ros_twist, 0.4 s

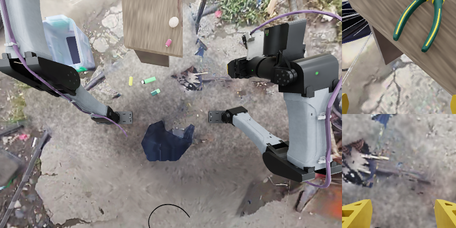R 209 -260 234, 38 8 -92, 23 -97 2, 52. L 513 241 284, 56 -56 -61, -72 -69 -2, 83. Camera 47 -6 725, -4 0 -100, -1 -100 0

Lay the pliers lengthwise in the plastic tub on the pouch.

right_twist: {linear: {x: -0.001, y: 0.000, z: 0.002}, angular: {x: -0.01, y: 0.00, z: 0.01}}
right_gripper: {position: 0.053}
left_twist: {linear: {x: 0.029, y: -0.067, z: 0.037}, angular: {x: -0.01, y: -0.26, z: -0.15}}
left_gripper: {position: 0.088}
